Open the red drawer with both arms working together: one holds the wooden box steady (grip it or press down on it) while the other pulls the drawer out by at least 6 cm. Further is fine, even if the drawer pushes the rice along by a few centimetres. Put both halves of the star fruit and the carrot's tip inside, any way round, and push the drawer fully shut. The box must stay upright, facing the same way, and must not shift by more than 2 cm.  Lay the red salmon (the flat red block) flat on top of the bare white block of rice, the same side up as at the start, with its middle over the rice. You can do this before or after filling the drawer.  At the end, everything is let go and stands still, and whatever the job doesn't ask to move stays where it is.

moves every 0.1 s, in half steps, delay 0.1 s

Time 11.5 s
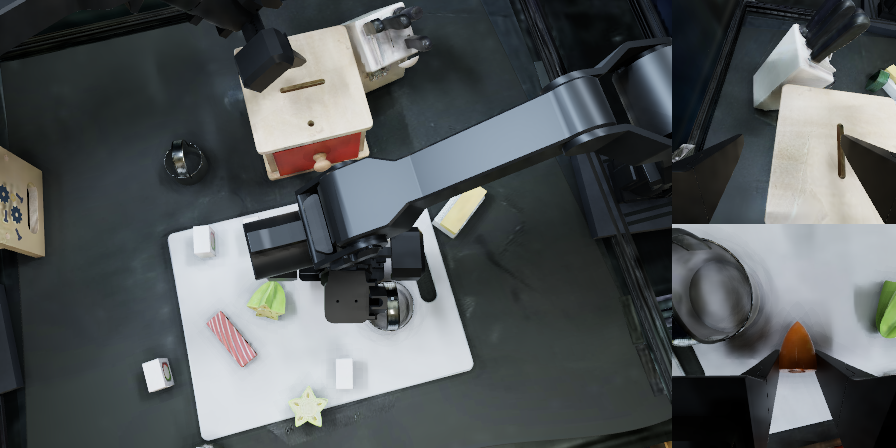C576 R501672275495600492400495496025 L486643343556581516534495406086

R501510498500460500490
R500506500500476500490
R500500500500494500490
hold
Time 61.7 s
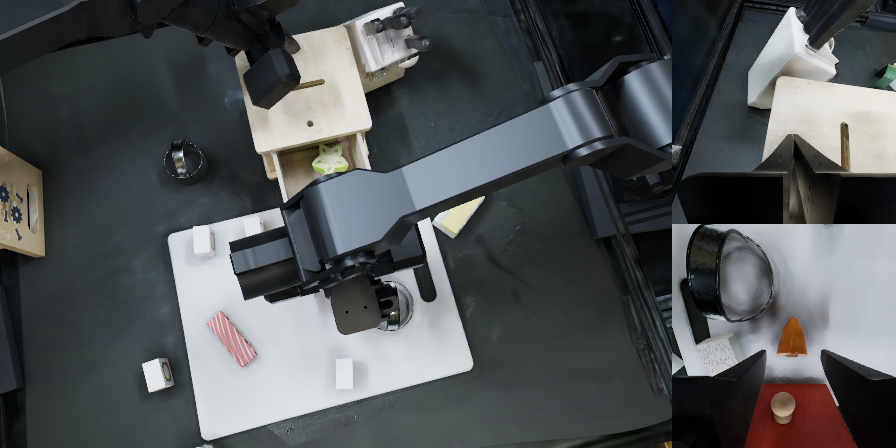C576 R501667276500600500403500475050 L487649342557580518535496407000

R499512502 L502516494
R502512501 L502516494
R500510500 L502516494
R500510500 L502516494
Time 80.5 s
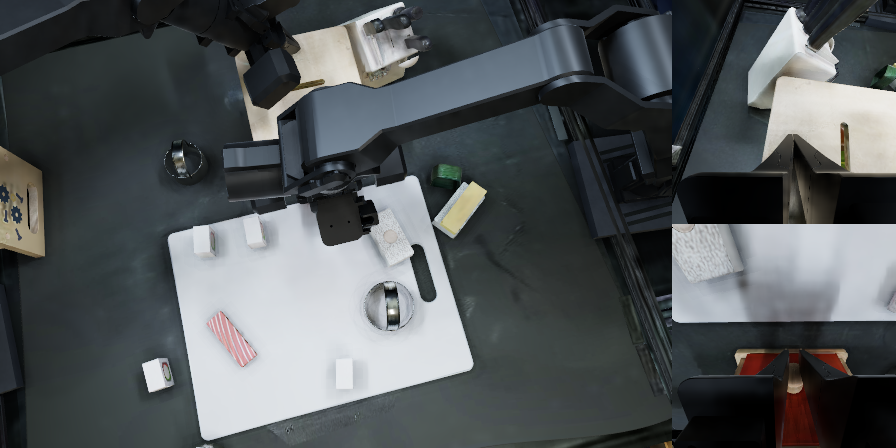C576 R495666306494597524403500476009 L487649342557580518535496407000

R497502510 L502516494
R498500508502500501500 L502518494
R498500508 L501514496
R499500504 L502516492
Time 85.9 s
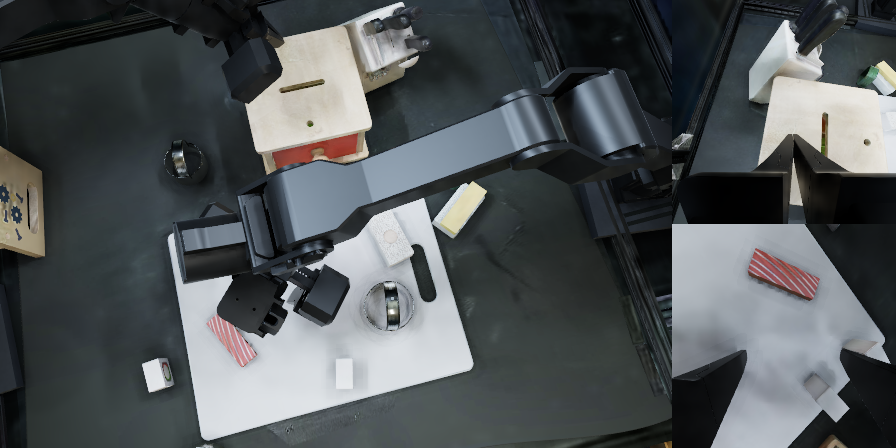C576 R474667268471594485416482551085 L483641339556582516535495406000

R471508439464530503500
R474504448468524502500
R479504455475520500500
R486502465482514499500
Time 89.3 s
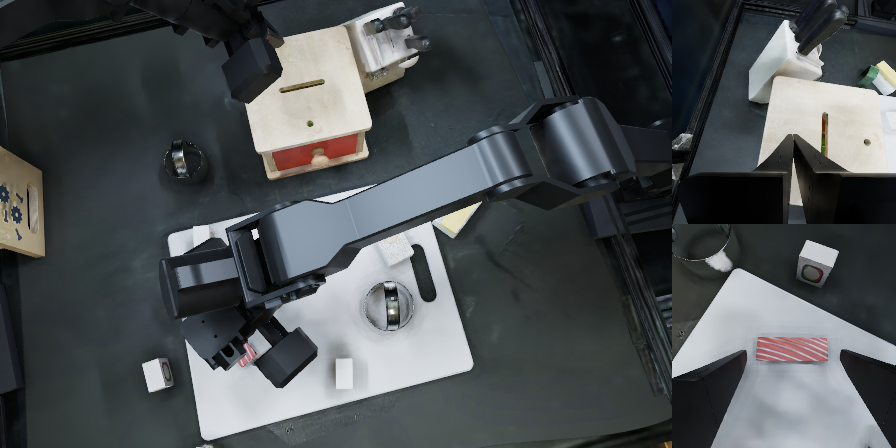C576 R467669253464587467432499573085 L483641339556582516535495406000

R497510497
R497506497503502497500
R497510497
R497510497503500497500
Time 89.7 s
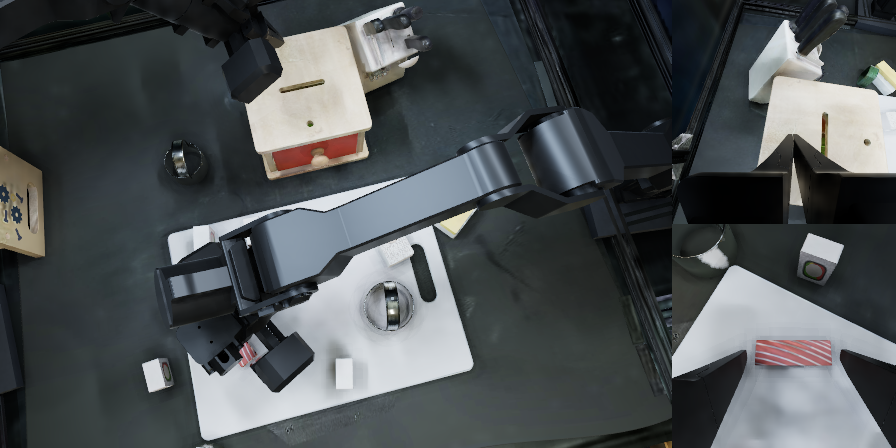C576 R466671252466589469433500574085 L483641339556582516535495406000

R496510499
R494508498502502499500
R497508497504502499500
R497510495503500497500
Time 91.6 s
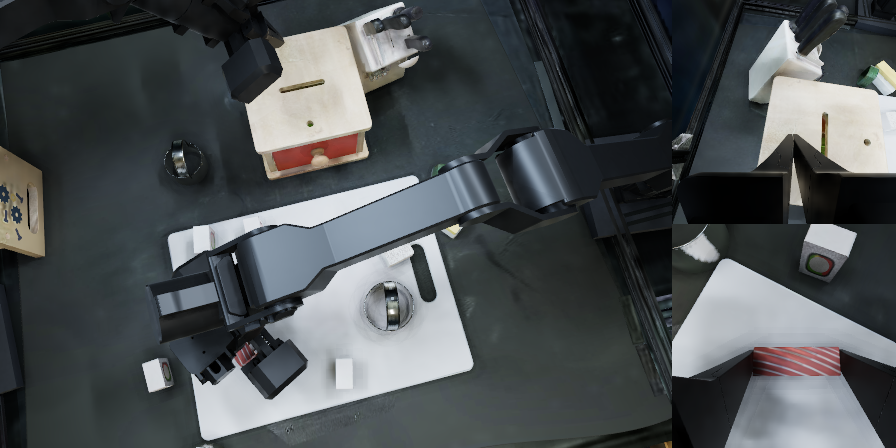C576 R465674251468591472433500575070 L483641339556582516535495406000

R523462514500514500490
R544422530501528498490
R532440521500522500490
R511476505499508502490
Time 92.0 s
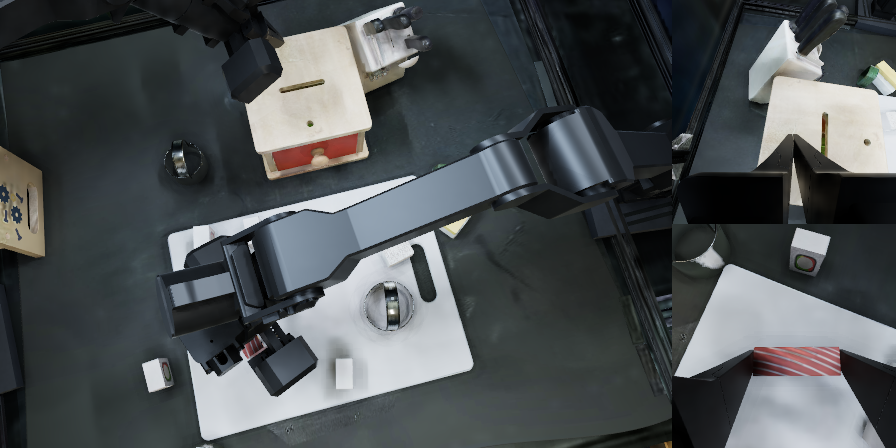C576 R469665254465591476442499582070 L483641339556582516535495406000

hold
hold
hold
hold
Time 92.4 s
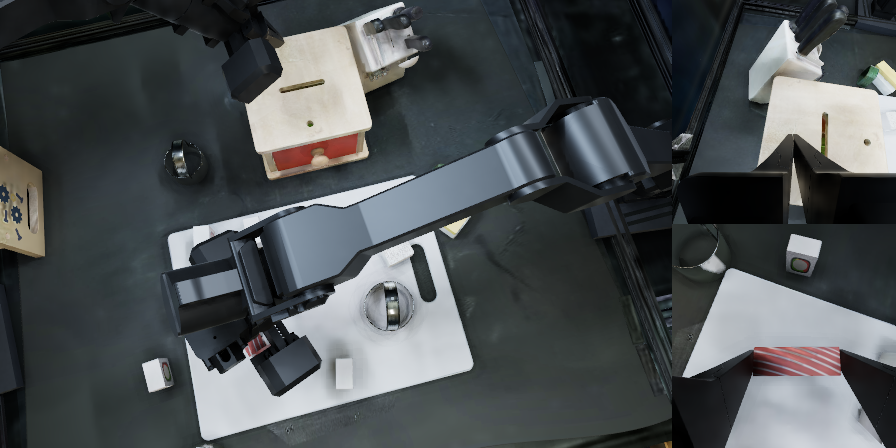C576 R470664254465591477444499583070 L483641339556582516535495406000

hold
R503498503
R510496511
R520490518500502500490
R530484528
R542484536501506498490
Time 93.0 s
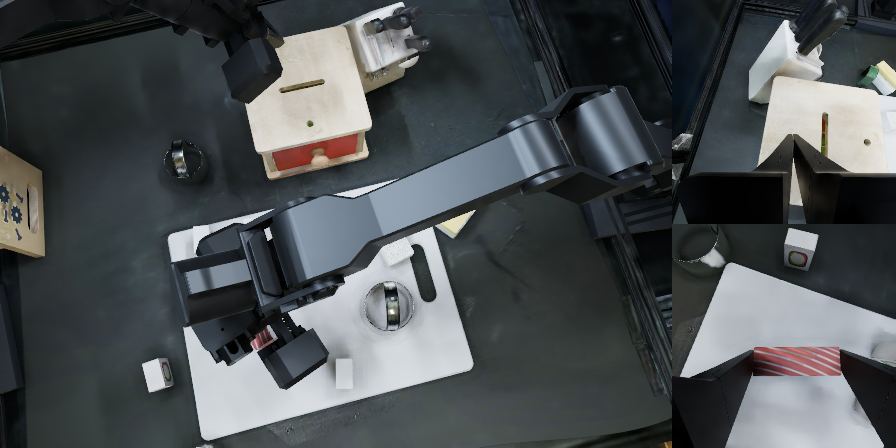C576 R474662258465591477445499583070 L483641339556582516535495406000

R553484543501506498490
R562484547500506500490
R569488551500508500490
R576492551500508500490
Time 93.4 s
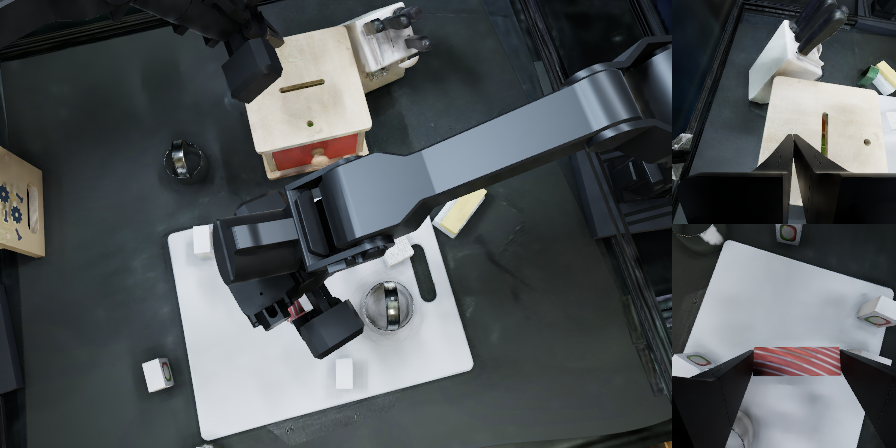C576 R484659266464591479448499585070 L483641339556582516535495406000

R580500548500506500490
R580506548500508500490
R578510543500506500490
R571512537500506500490
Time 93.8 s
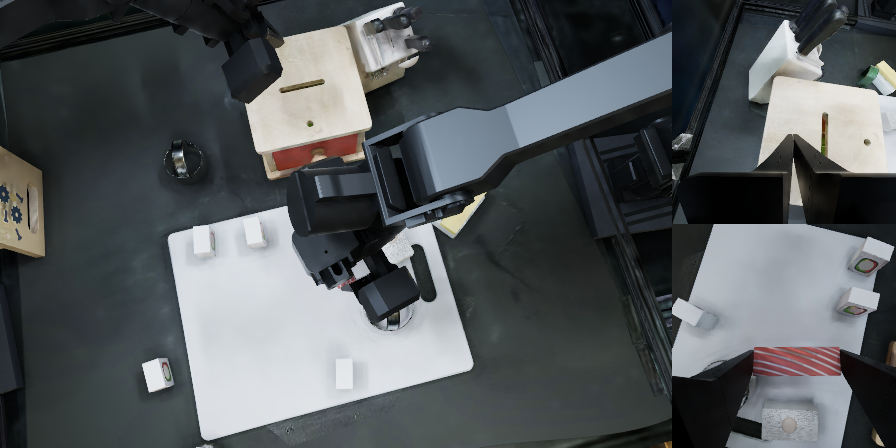C576 R500659276463591481452499588070 L483641339556582516535495406000

R561512528
R546508520500504500490
R529506510
R509502504
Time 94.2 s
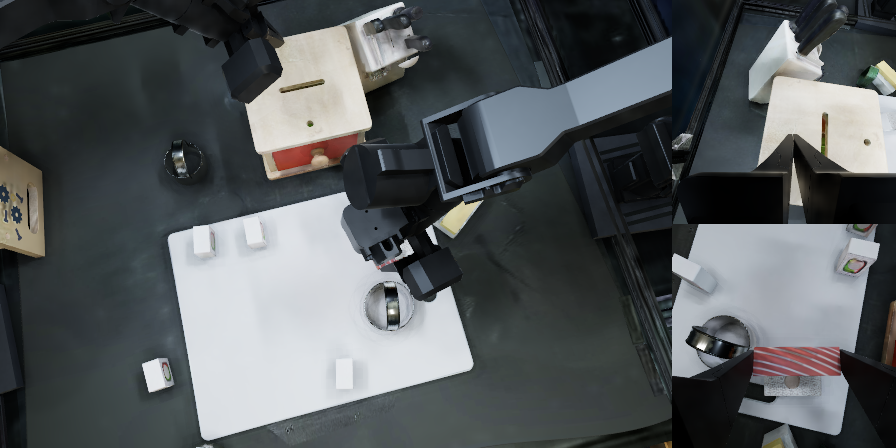C576 R511660281463591482454499589070 L483641339556582516535495406000

hold
hold
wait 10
R505506503
R509512504
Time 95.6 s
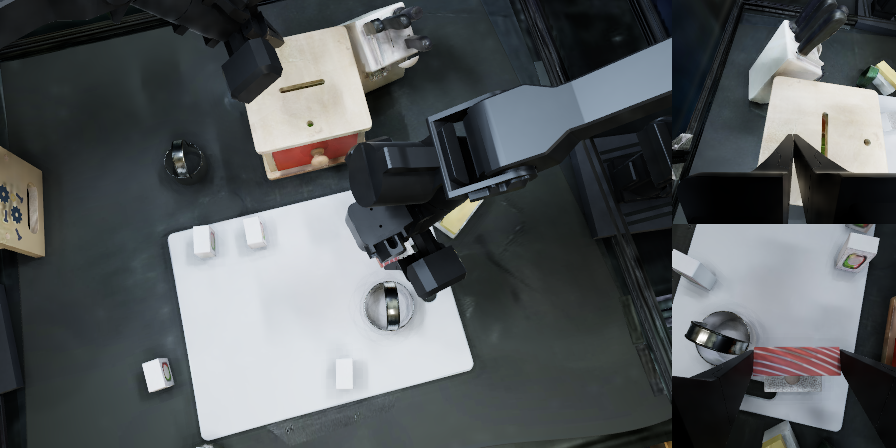C576 R512661281463591482455499589070 L483641339556582516535495406000

R511516507
R511516505
R507512506
R507512506
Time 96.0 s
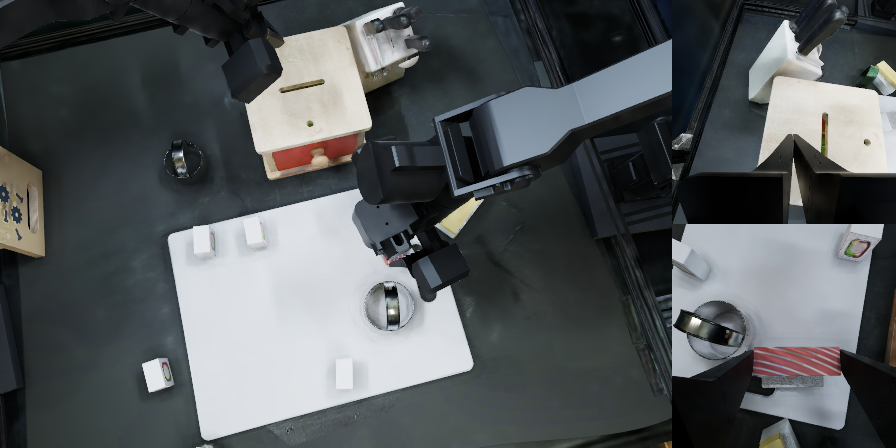C576 R514663283462591482455499589070 L483641339556582516535495406000

R507510504
R505510503
R505510503
R505508503
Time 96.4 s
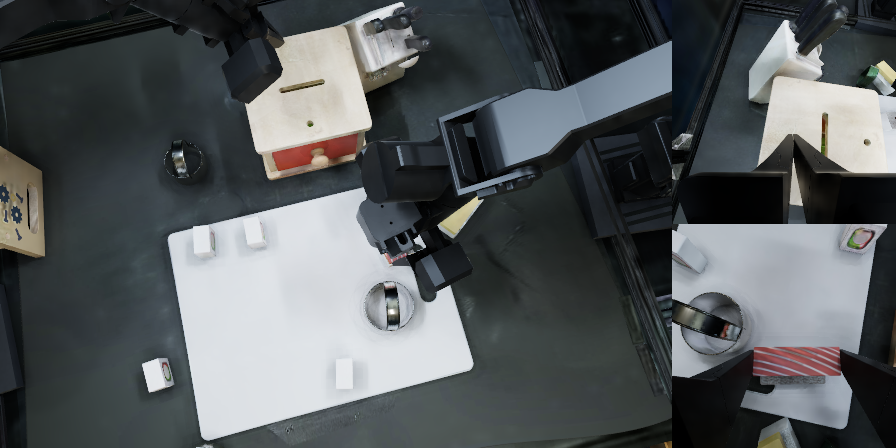C576 R515665283462591482455499589070 L483641339556582516535495406000

R508510502
R505508503
R506508502
R506508502
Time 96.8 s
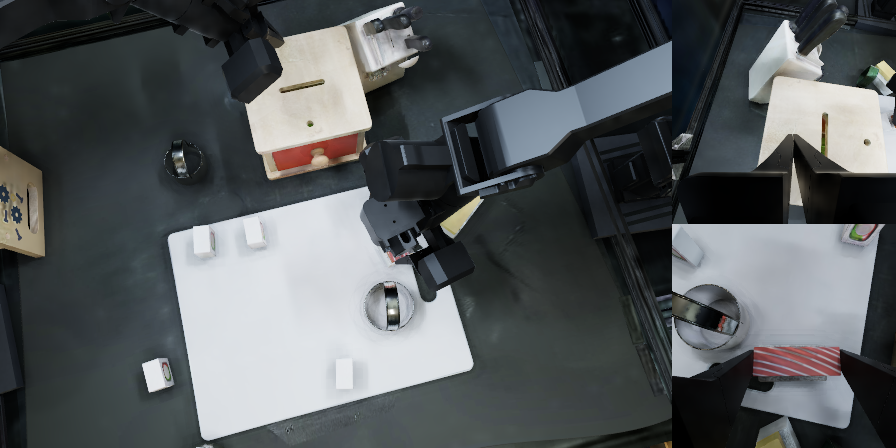C576 R516667284462591482455499589070 L483641339556582516535495406000

R505508503
R503506503
R505508503
R505508503
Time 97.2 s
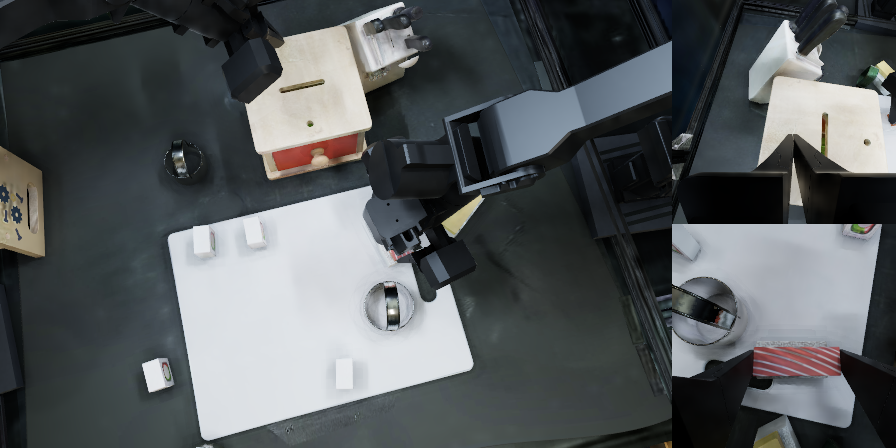C576 R517668285462591482455499589070 L483641339556582516535495406000

R503506503
R502504501
hold
hold
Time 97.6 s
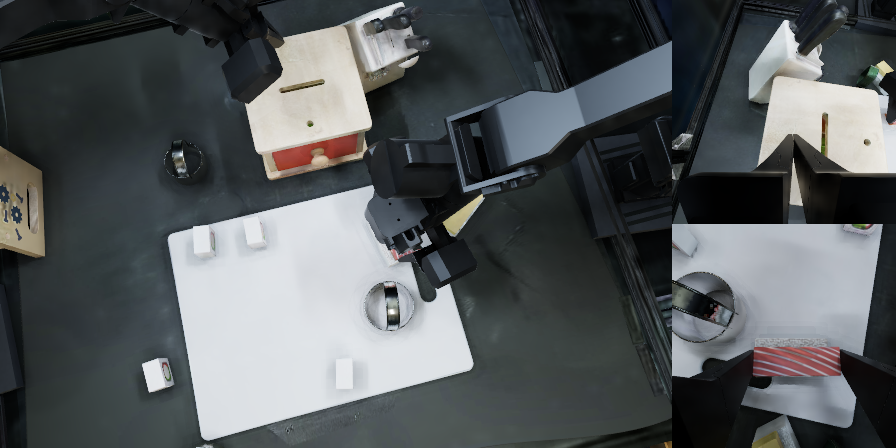C576 R517669285462591482455499589070 L483641339556582516535495406000

hold
R500500500500500500517 L500500500500500500526
R500500500500500500517 L500502500500500500526
R502500499501500498512 L500500500500500500520
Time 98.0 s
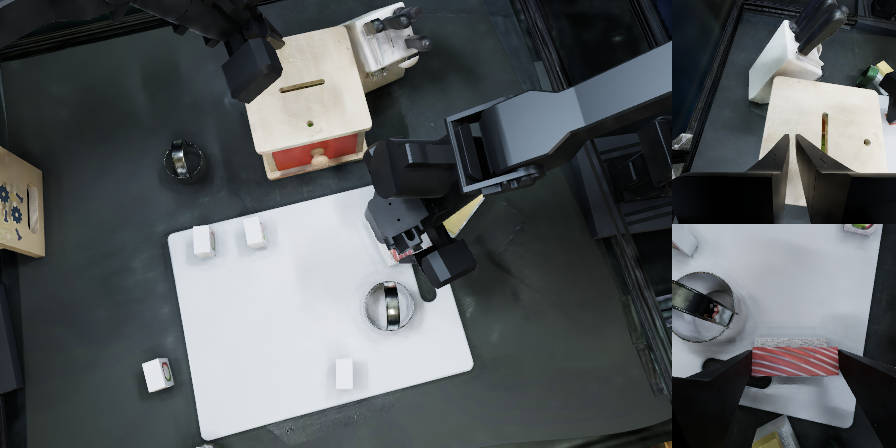C576 R517669285462591482455499589081 L483641339556582516535495406016

hold
hold
hold
hold
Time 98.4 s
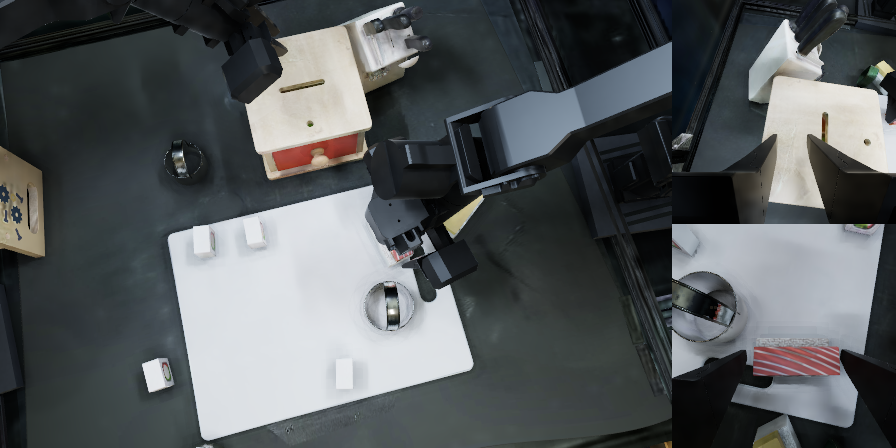C576 R517669285463591482455499589086 L483641339556582516535495406026

hold
R500488500 L496496501
R502478501 L494490498
R502470501 L492488498
R500468500 L492484498
R500470500 L492486498
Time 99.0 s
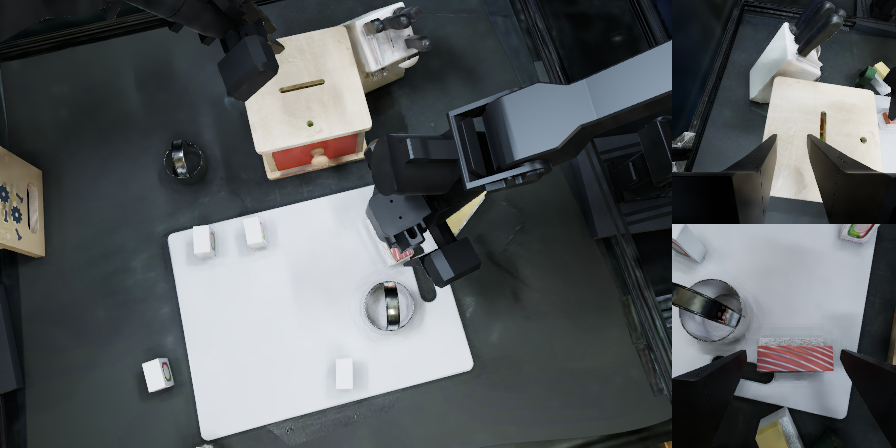C576 R517664285463591482455499589086 L481639338556582516535494406026

R500468500 L495488497
R500470500 L494488498
R500474500 L495488497
R500478500 L495490497
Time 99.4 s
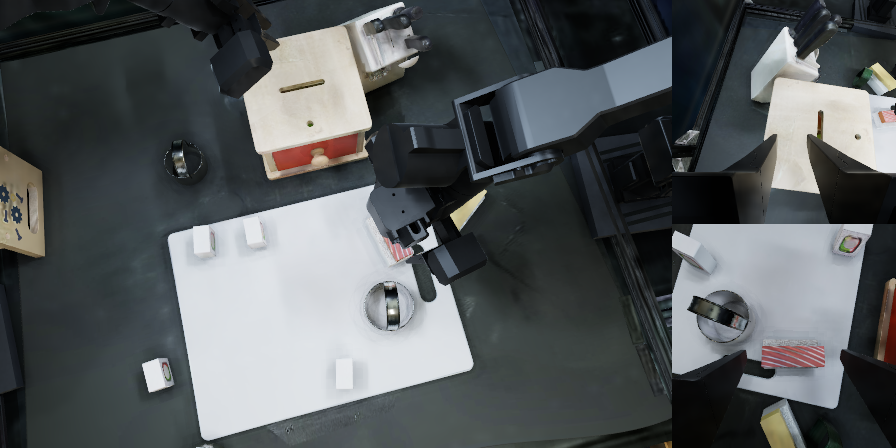C576 R517659285463591482455499589086 L480637338556582516535494406026

R500478500 L494490498
R500480500 L494492498
R500480500 L494492500
R500484500 L496492499
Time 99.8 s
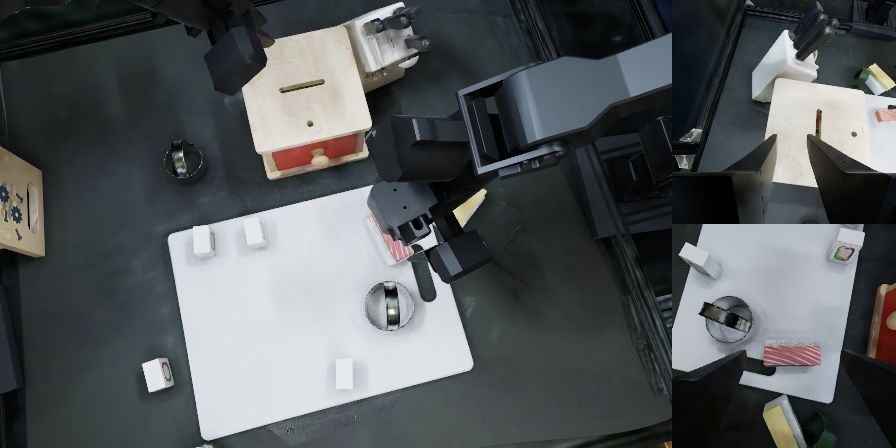C576 R517655285463591482455499589086 L479635338556582516535494406026

R500484500 L496492499
R500486500 L496492499
R502488501 L499494498
R501488502 L498496499
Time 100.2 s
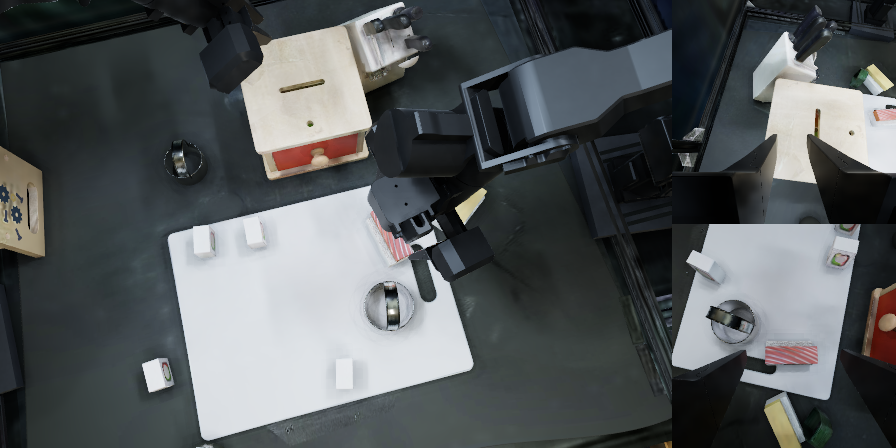C576 R517652285463591482455499589086 L479634338556582516535494407026

R500488500 L499494498
R500490500 L496496499
R500492500 L496494499
R500490500 L498496499
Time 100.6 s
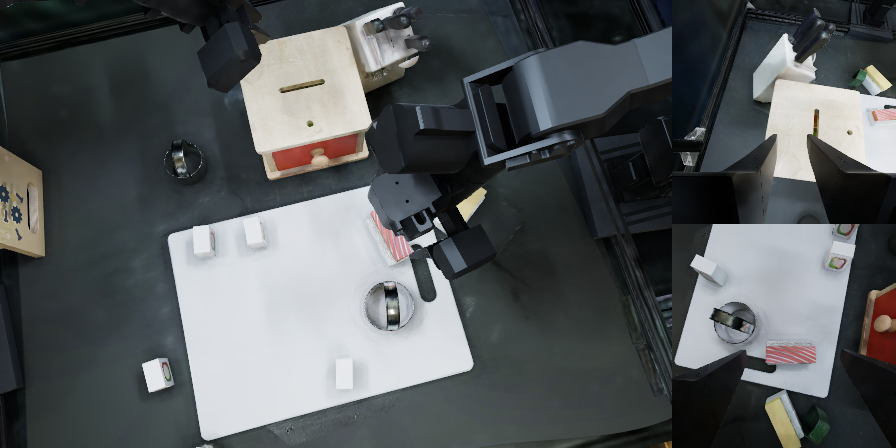C576 R517650285463591482455499589086 L478633337556581516535494406026

R500490500 L498494501
R500488500 L496496501
R500488500 L496496499
R500488500 L499496498
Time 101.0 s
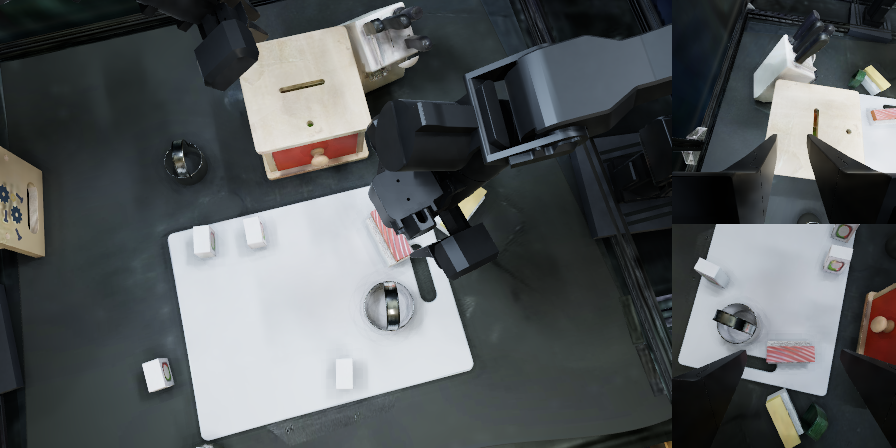C576 R517648285463591482455499589086 L478632337556581516535494406026

R499490502 L499494498
R499492502
R500496500
hold
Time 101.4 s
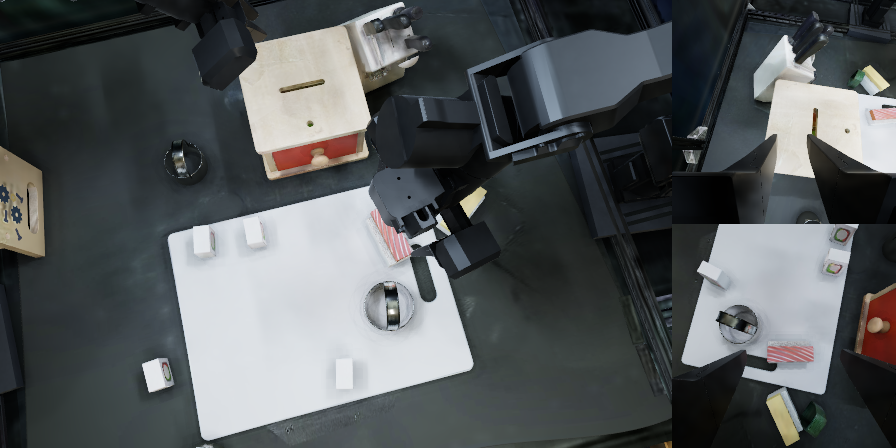C576 R517647285463591482455499589086 L478631337556582516535494406026

hold
hold
hold
hold
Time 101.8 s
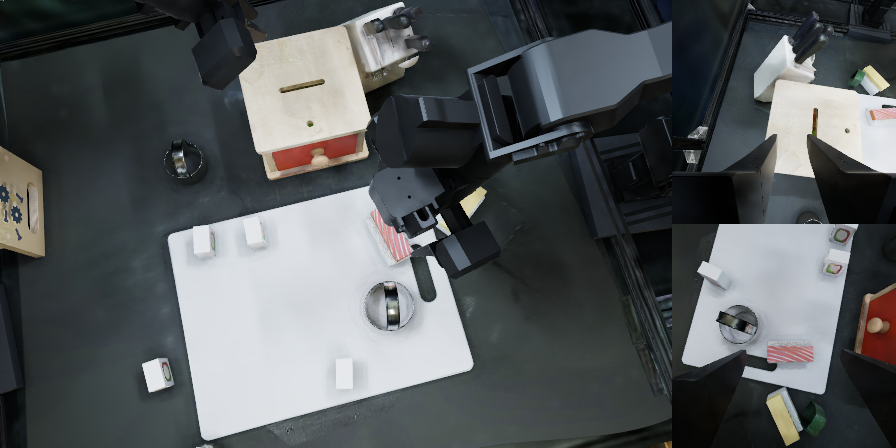C576 R517647285463591482455499589086 L478631337556582516535494406026

hold
hold
hold
hold
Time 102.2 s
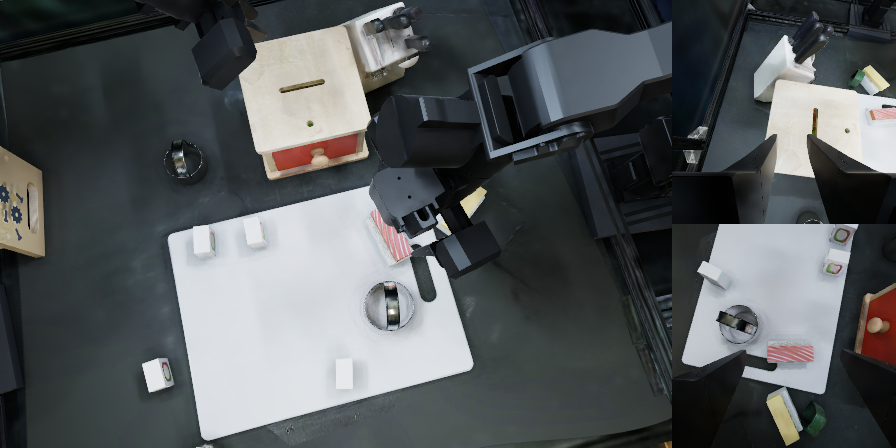C576 R517647285463591482455499589086 L478631337556582516535494406026

hold
hold
hold
hold
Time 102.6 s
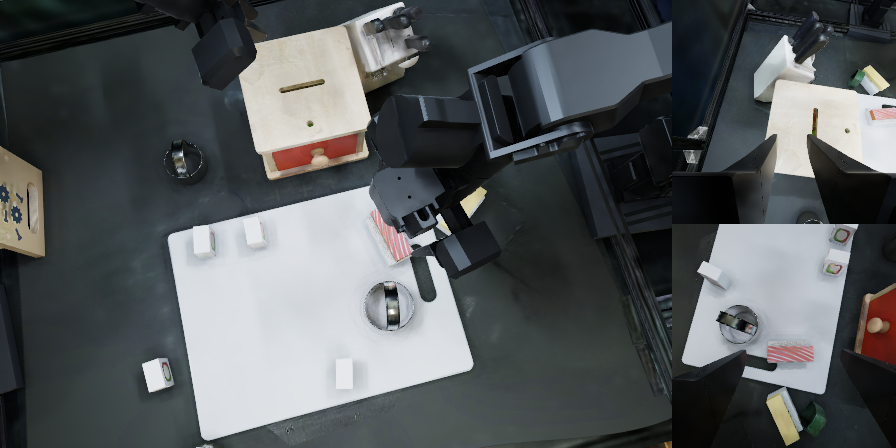C576 R517647285463591482455499589086 L478631337556582516535494406026

done
